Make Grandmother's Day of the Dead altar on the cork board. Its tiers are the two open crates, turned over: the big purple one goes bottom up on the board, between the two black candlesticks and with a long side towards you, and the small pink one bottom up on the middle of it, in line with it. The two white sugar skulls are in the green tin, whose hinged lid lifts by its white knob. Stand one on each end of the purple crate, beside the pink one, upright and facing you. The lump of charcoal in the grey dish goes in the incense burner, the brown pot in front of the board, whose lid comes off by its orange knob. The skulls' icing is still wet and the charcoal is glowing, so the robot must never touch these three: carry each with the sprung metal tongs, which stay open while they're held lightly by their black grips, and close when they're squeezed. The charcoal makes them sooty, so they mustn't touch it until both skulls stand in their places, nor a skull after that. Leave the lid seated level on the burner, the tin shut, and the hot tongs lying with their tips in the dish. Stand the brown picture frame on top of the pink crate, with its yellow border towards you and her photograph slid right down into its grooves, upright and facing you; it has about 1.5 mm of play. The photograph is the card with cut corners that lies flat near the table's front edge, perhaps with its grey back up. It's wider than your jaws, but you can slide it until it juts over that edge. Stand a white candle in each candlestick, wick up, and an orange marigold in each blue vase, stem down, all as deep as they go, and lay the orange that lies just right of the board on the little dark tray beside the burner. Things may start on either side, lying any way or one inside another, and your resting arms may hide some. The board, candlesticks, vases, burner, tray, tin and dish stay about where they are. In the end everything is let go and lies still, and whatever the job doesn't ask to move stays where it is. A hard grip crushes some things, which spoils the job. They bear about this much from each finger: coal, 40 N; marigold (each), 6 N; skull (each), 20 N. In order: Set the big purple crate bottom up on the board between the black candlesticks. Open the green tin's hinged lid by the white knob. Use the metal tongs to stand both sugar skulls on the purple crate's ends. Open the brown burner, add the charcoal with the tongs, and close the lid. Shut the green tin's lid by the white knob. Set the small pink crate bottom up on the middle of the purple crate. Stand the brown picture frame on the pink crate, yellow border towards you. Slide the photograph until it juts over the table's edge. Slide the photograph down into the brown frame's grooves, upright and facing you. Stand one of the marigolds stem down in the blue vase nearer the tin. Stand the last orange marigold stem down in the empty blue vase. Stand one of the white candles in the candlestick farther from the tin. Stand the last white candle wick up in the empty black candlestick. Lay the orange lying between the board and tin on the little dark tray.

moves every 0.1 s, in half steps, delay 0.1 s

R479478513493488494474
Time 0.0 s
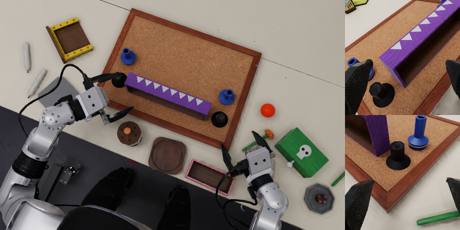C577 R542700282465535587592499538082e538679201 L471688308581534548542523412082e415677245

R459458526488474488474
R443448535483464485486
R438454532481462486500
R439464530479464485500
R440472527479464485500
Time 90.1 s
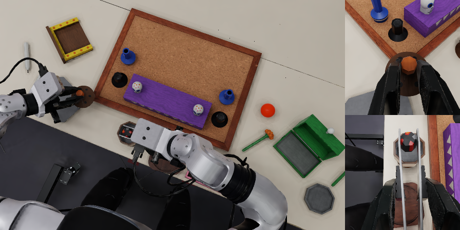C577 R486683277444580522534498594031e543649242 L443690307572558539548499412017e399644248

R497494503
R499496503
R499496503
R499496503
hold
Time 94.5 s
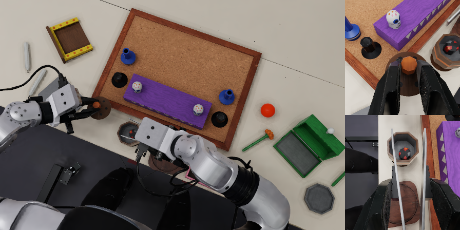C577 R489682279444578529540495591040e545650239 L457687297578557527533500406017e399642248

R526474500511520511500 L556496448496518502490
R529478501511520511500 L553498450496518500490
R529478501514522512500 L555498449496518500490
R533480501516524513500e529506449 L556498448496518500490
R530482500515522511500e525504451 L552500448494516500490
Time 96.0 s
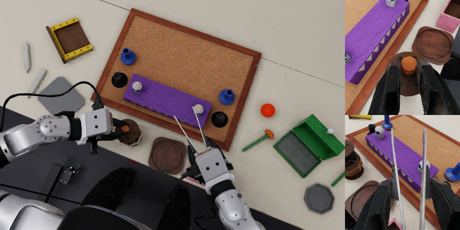C577 R516676276466542584591491541040e552660198 L473685284581558512515500401017e401643253

R552486494527538513500
R551488492525538513500e468514444
R552492489523540514500e466512449
R551494487523540514500
R551502483520540516500
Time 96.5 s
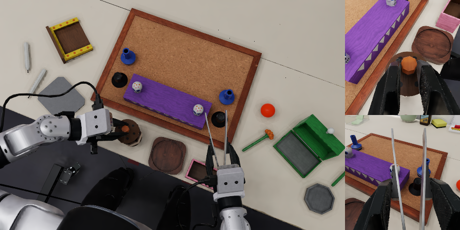C577 R528675273491523597599497510040e544665185 L473685284581558512515500401017e401643253

R551506481517540515500
R550508479513540516500
R549512477511540517500
R550516475510540518500
R549518473508540518500e470510486
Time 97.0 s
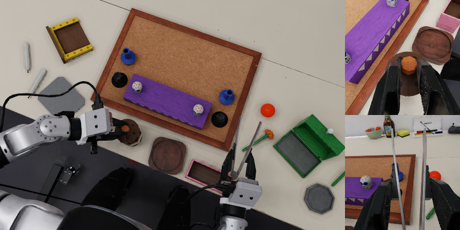C577 R540676269521511597597510478040e534670179 L473685284581557512515500401017e401643253

R549520471503540518500e476508490
R549522471501540519500
R550526468498542522500
R551530466496542521500
R550530464493542520500
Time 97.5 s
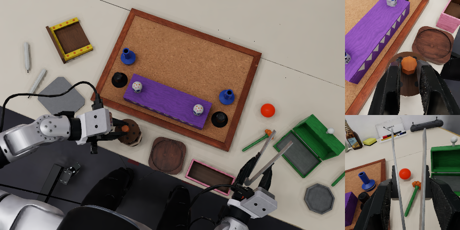C577 R553679263550513586583523448040e529674178 L473685284581557512515500401017e401643253

R550532464490540517500
R547534463485540517500
R548536460483540516500
R544538460479540513500
R544542460476540510500
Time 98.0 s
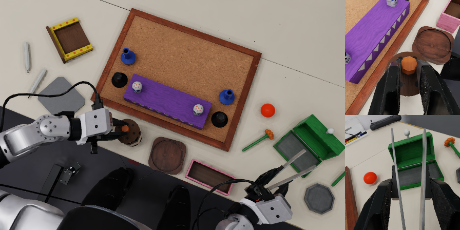C577 R565685256572525564559527423040e527677181 L473685284581558512515500401017e401643253

R541542459473538507500e514508522
R541544457470538506500e514506522
R522532469478522505500
R514532472480520504500
R514532472481520501500
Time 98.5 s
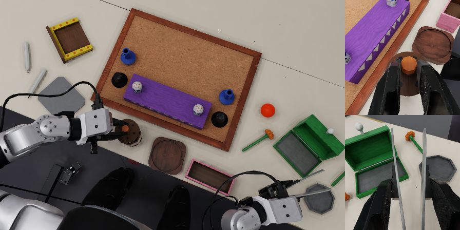C577 R574692248585536538535515408040e529679186 L473685284581558512515500401017e401643253

R519530473480522500500
R509522481484512498500
R505518485486508497500
R503518486488508496500
R503518486488510496500
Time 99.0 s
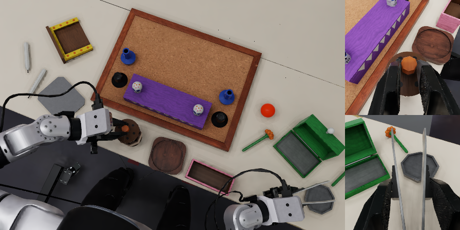C577 R578696244589539523523505403040e529681189 L473685284581557512515500401017e401643253

R501518487488508498500
R502516488488508498500e482512510
R502514488490506498500e480512510
R504512488490508496500
R503504492492502497500
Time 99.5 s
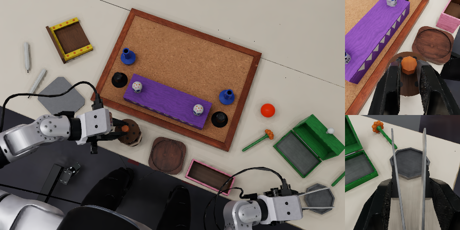C577 R579699241591539513515498401040e527683191 L473685284581557512515500401017e401643253

R498504496
R497502497
R495502498
R494504500
R494504500
R494502500
